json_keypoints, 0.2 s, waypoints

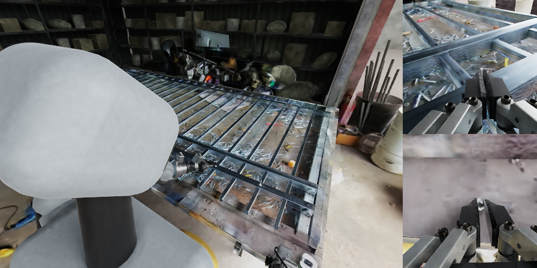R 428 -243 12, 77 7 -63, 9 -100 0, 11. L 653 184 105, 84 -48 -25, -50 -87 1, 2. Camera -50 -197 807, 70 47 -54, 56 -83 0
{"right": {"points": [335.5, -251.7, 88.1, 426.7, -227.7, 12.3, 429.5, -258.5, 12.1]}, "left": {"points": [552.7, 242.3, 134.4, 647.9, 174.7, 104.7, 658.8, 193.6, 104.6]}}

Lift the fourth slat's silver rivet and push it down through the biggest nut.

{"right": {"points": [335.5, -251.7, 88.1, 427.1, -231.5, 12.2, 429.1, -254.8, 12.1]}, "left": {"points": [553.6, 242.7, 148.6, 649.2, 175.6, 119.4, 659.2, 193.0, 119.2]}}
